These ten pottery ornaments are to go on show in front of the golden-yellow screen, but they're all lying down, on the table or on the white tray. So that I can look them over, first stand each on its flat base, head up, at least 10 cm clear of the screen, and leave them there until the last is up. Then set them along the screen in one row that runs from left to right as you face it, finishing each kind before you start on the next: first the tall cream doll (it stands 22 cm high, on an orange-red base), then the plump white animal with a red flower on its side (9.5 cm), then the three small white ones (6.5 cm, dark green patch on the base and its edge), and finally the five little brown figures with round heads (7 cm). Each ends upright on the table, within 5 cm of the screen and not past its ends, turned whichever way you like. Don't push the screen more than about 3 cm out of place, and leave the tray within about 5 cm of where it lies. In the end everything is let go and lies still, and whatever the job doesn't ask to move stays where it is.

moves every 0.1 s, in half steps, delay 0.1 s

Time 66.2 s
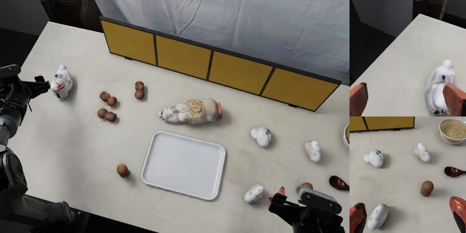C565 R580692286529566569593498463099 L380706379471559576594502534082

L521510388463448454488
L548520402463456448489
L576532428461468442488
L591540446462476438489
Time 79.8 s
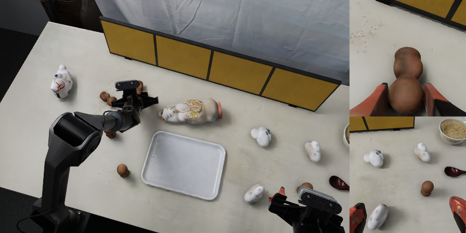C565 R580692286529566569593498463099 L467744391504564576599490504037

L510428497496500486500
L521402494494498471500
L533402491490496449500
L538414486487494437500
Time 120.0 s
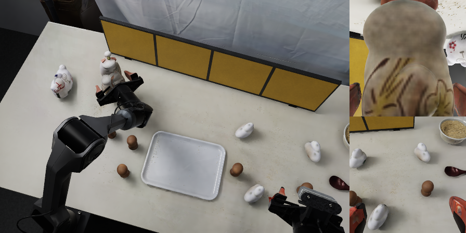C565 R580692286529566569593498462099 L446722391450539577416499446099

L497510497
L498504499
hold
hold
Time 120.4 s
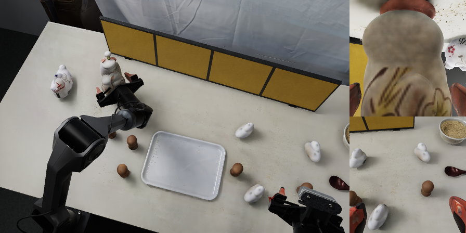C565 R580692286529566569593498462099 L446724391450541576416499446099

hold
L510486485
L519474472
L533454447
L538432434
L537426432497496497500
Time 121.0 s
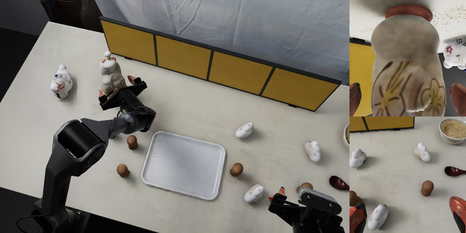C565 R580692286529566569593498462099 L450721386451542576416498446099

L532426435490496492500
L524440450485496492500
L521446463487498491500
L513462480492498494500
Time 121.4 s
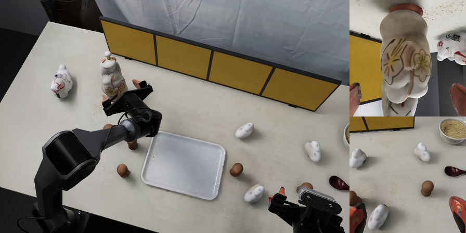C565 R580692286529566569593498462099 L455713376451547573416498446099

L506474490
L501482498
L500482500
L501482502
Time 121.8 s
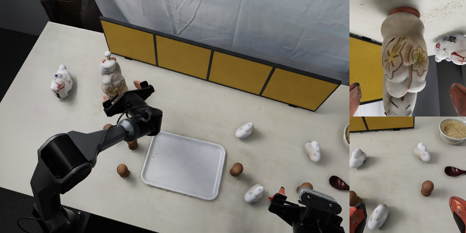C565 R580692286529566569593498462099 L456710374452552571416497446099

L501482502
L501484502
L502490501
L502496499
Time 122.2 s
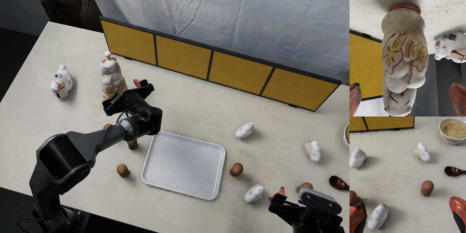C565 R580692286529566569593498462099 L456709374452551571417498445099

L502498499
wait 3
L488518524
L476534548
L467548569
L461554579
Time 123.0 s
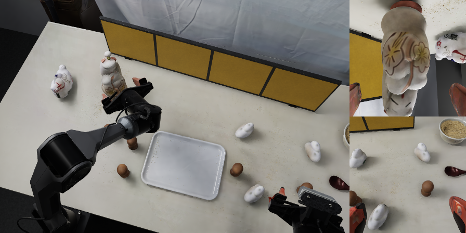C565 R580692286529566569593498462099 L456709376452551571417498445099

L463552576
L466550572
L471544562
L474538555
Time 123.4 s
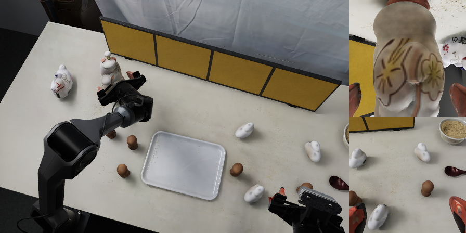C565 R580692286529566569593498462099 L449717387451551571417498444099

L479530543
L483526536
L490520524
L496516516
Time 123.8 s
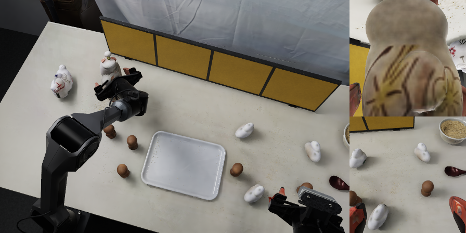C565 R580692286529566569593498462099 L445721394451551571417498445099

L498512509499504498460
L500510506499502498460
L500510506499502498460
L502510506500502500460
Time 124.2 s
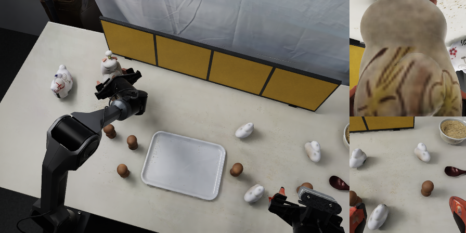C565 R580692286529566569593498462099 L444722394452551571417498445084

L502510506500502500460
L501508504499502498460
L501508504
L501508502
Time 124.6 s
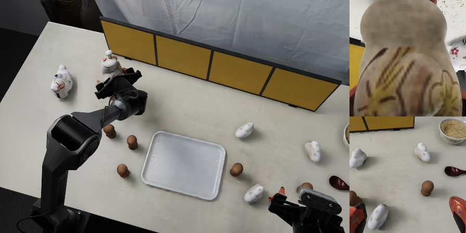C565 R580692286529566569593498462099 L444722395452551572416498445084

L500508500
L500508500
L500508500
L499508498
L498506499
L498506499
L498486501
L499468502
L497440503
L499416504501498502490
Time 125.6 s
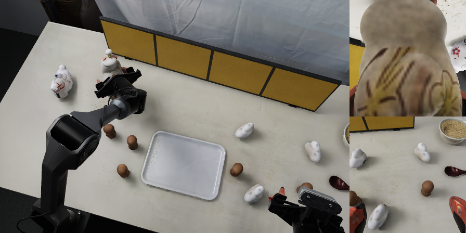C565 R580692286529566569593498462099 L444722396453552571416498446084

L499396527502504501490
L500376552505508503490
L494386591511514503490
L490406615513518503490
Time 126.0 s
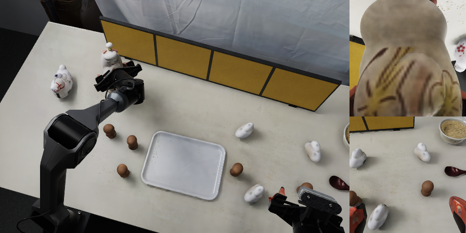C565 R580692286529566569593498462099 L445717401456557569414497448084

L485444612512518505490
L486468599510516506490
L492478562510512506490
L499476535512508505490
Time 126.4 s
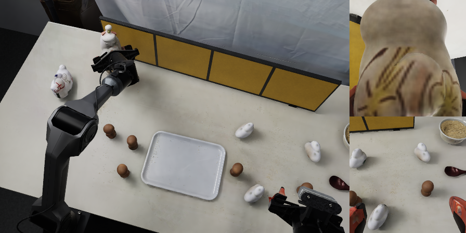C565 R580692286529566569593498462099 L443719417462557573410497456084

L505454517514504505490
L508442512516504504490
L505442509511502503490
L504442507511502503490
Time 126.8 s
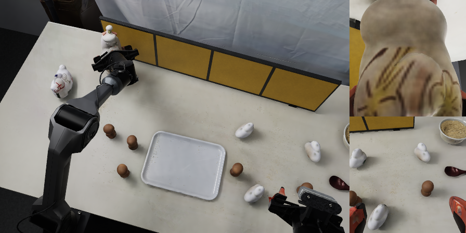C565 R580692286529566569593498462099 L442722420463556574410498457084

L504442505511502503490
L504442505511502503490
L504444505509502504490
L503448503509500504490
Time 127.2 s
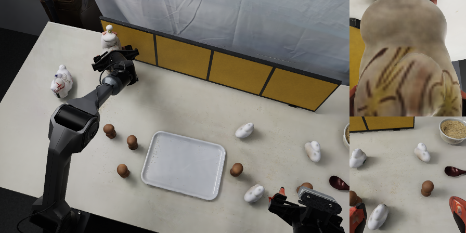C565 R580692286529566569593498462099 L442721420464556575409498458084

L501456504507500502490
L499470502
L500486500
hold
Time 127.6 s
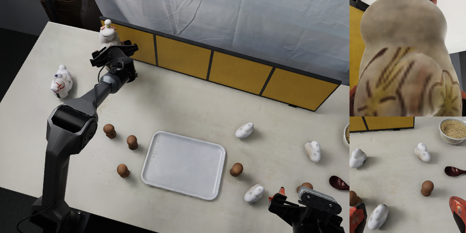C565 R580692286529566569593498462099 L442715421463553577409499458084

L499504498
L502504499
L502504499
L502516499
L502530499
L500540500
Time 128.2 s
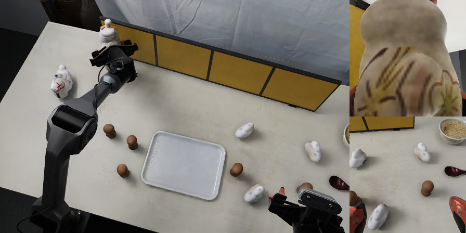C565 R580692286529566569593498462099 L442715421463552577409498458084

L499548498
L499550498
L501548498
L502538499
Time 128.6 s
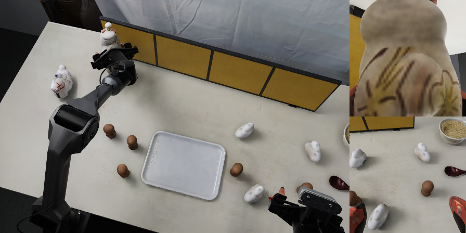C565 R580692286529566569593498462099 L442718421462552577410498457084

L502532499
L501526498
L501522498
L501520498
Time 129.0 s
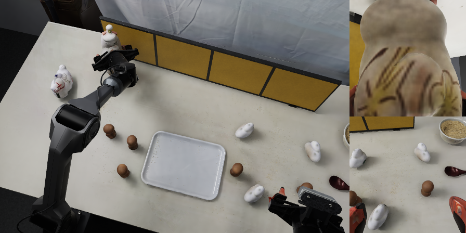C565 R580692286529566569593498462099 L442721421463552577410499457084

L501518498
L501518496498502501517
L501518498498502501517
L499516498498500501514
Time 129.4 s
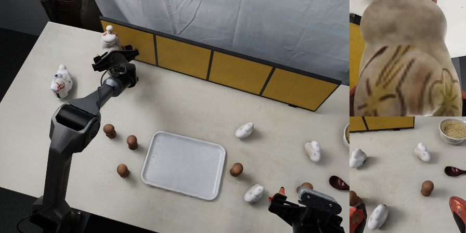C565 R580692286529566569593498462099 L442720421463551578409499458091

L500530494493500498500
L500538492491498498500
L500536492491498498500
L498532492494498500500
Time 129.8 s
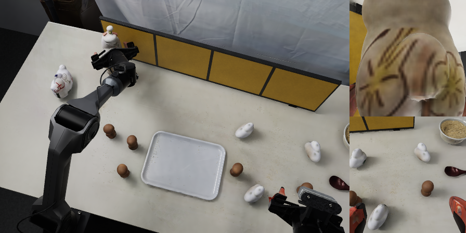C565 R580692286529566569593498462099 L443719422463549579409499458099

L498522494
L499512496
L499506498
hold
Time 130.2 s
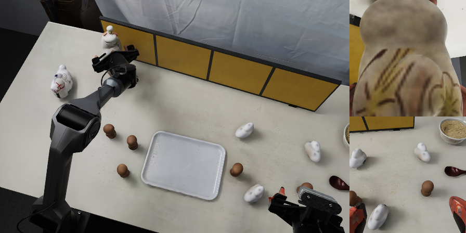C565 R580692286529566569593498462099 L442722421463551577409498458099

hold
hold
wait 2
L513478478
L527456455
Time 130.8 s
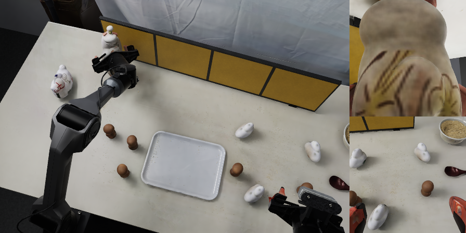C565 R580692286529566569593498462099 L442723421463552577409498458099

L537420424501500498500
L537392401503496495500
L501378398499486480500
L465376404494478464500
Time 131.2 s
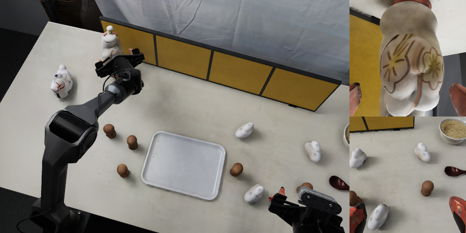C565 R580692286529566569593498462099 L448714411465552577409500459099

L432400442501472450500
L412426472510468439500
L405454501522466436500
L411470514530466434500
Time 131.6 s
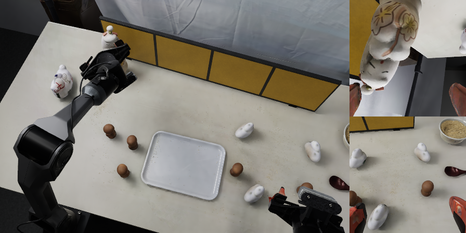C565 R580692286529566569593498462099 L440696399469560574420525446099

L419476516534466433500
L421478515534468433500
L424480510534468433495
L425482508534470433495
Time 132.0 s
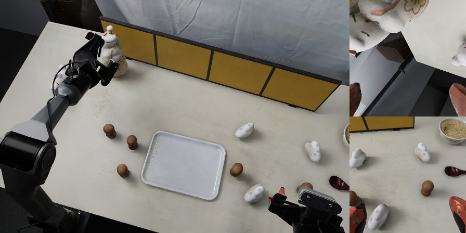C565 R580692286529566569593498462099 L427695401475558577447559438098

L432488500533470431500
L436492495531472429500
L442498487526474429500
L449502481522476428500
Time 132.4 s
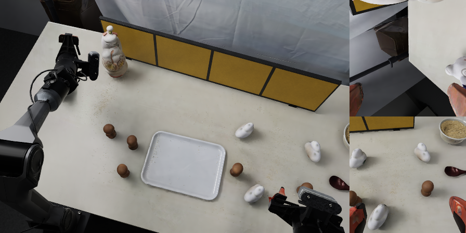C565 R580692286529566569593498462099 L416696400482554582485581443095

L458510474517476425500
L462516469512478424500
L471522462508478423495
L476526459505478420495
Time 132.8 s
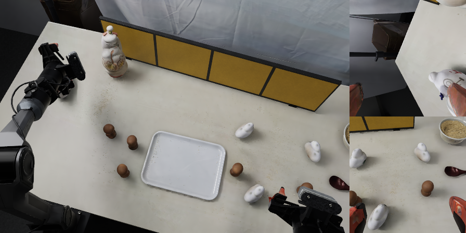C565 R580692286529566569593498462099 L409701396491554584526582450094

L484530457501478419500
L492532455497480422500
L498534453495482422500
L502534454495480422500
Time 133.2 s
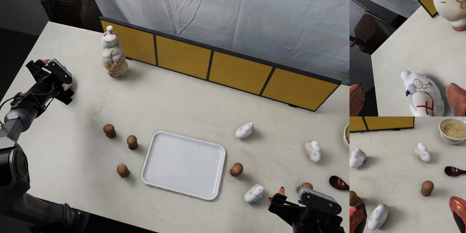C565 R580692286529566569593498462099 L406707389502556583561565454090

L503536458497480422500
L502540462499478421500
L489546474507472426500
L475554484510468431500
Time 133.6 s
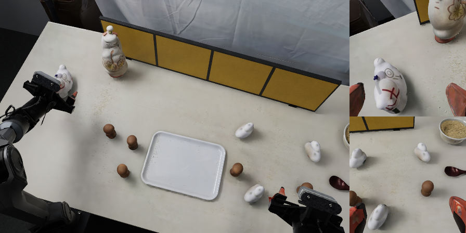C565 R580692286529566569593498462099 L407715381517555582586532461090

L450550493517462450500
L433544498520458466500
L429532499518460483500
L433522498514466492500
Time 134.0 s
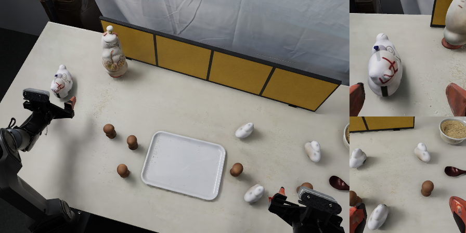C565 R580692286529566569593498462099 L402726378515545588598501482090

L454508498512478497500
L473498501508488500500
L486494502506494500500
L490494503
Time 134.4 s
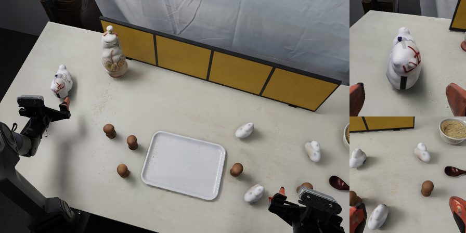C565 R580692286529566569593498462099 L396729377507542591600499493090

L492494500
L492494500
L492496500
L494496502
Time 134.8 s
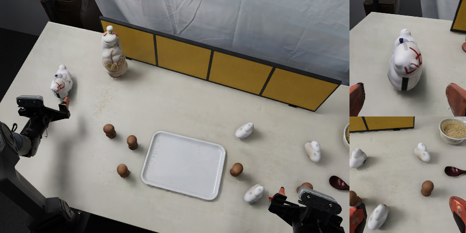C565 R580692286529566569593498462099 L395728378506541591600499494090

L496498501
hold
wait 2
L501520525
L499540550500502500500
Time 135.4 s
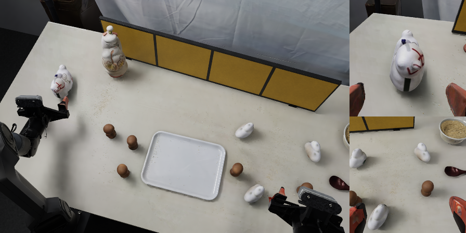C565 R580692286529566569593498462099 L395728378505540591600499495090

L499546571
L505538579502504501500
L508528575
L508522566
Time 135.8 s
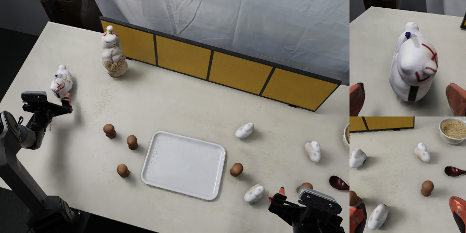C565 R580692286529566569593498462099 L394737387505541591600499495090

L508516552
L507514542
L505508526
L504504515
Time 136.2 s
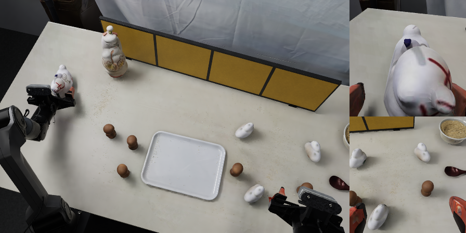C565 R580692286529566569593498462099 L394740395506540592600499494090

L505500509498502501494
L504500507498502501494
L506500507498502501488
L506500507498502501488
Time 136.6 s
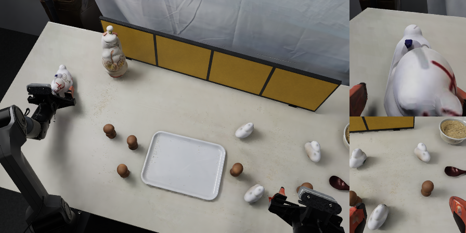C565 R580692286529566569593498462099 L394740396506540591600500494085

L505500505500502500488
L502500501500502500488
L500500500500502500488
L500500500500500500488
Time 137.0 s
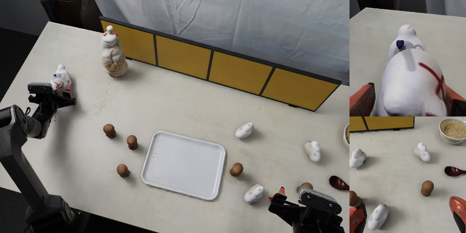C565 R580692286529566569593498462099 L395740396506540591600500493066

L500500500500500500488
L498500501500500500494
L498500501500500500494
L500500500500500500494
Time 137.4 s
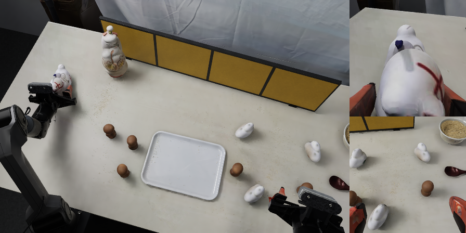C565 R580692286529566569593498462099 L395740396507540591600500493065

L500500500500500500504
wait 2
L500470500
L501440502499502498500
L506398492
L515360486506504500500
